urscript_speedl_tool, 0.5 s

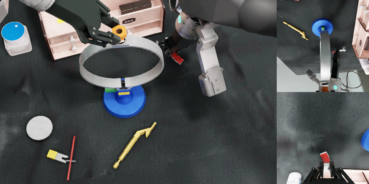R 78 808 512, -17 96 23, -90 -5 -44, 14. L -44 594 416, 66 75 6, -9 0 100, 26. Camera 860, 0 89 45, 100 0 0

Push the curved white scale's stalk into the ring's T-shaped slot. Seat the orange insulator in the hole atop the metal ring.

speedl(in_tool([0.018, -0.016, -0.027, 0.00, 0.00, 0.00]), a=5) # right
rq_move(255) # right
speedl(in_tool([0.000, 0.001, 0.000, 0.00, 0.00, 0.00]), a=5) # left
rq_move(255) # left
